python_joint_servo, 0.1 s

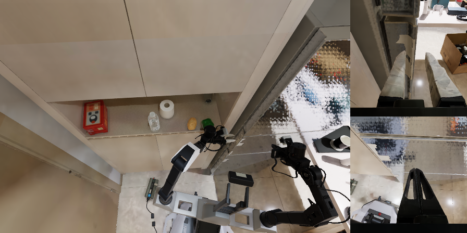R joints 22 82 -96 47 -5 1, 329 -226 393, 73 23 -64, 30 -95 0, 0. L joints -31 109 -67 -36 -41 12, 376 -22 307, 28 -95 -14, -96 -28 0, 29. Camera -123 249 1311, 50 10 -86, 19 -98 0
right.servo_j([0.388, 1.436, -1.671, 0.827, -0.095, 0.018])
right.gripper.move(0.000)
left.servo_j([-0.538, 1.910, -1.163, -0.626, -0.714, 0.215])
left.gripper.move(0.029)

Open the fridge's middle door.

left.servo_j([-0.604, 2.001, -1.254, -0.629, -0.653, 0.206])
left.gripper.move(0.027)
